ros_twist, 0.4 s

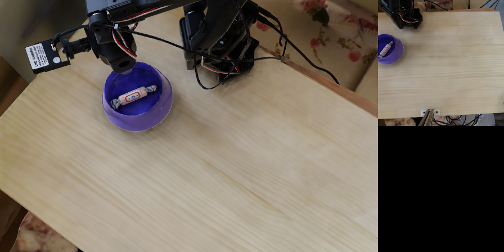R 93 -103 55, -3 0 -100, 53 85 -1, 8. Camera 252 123 593, -23 -16 -96, -56 83 0

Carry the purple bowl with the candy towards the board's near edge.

twist: {linear: {x: -0.091, y: -0.134, z: -0.022}, angular: {x: -0.01, y: 0.00, z: -1.01}}
gripper: {position: 0.000}
